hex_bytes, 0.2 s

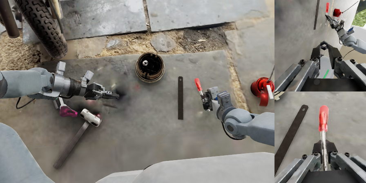R 310 1157 300, -21 81 55, 94 0 35, 10. L -88 972 249, 88 47 -7, 48 -86 17, 17. Camera 1192, 0 96 27, 100 0 0

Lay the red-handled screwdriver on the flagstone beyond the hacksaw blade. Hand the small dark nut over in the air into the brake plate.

7BC818850800800800FFF7C48D693D6D57CC804FFF
